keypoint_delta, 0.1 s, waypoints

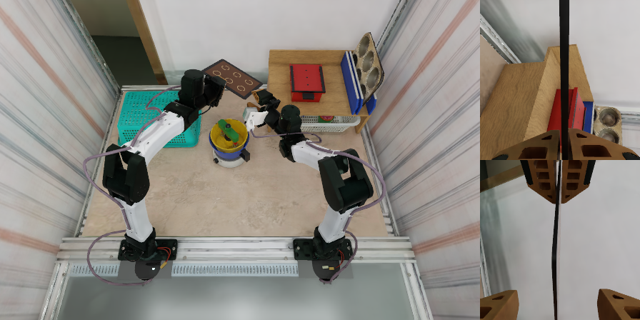R 37 706 635, -63 -4 77, 29 -94 19, 46. L -67 687 690, 50 32 81, 30 -94 18, 3. Camera 960, -1 88 48, 100 1 0

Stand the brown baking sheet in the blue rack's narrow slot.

R491500514499503499502495501 L500501500499504500502495502
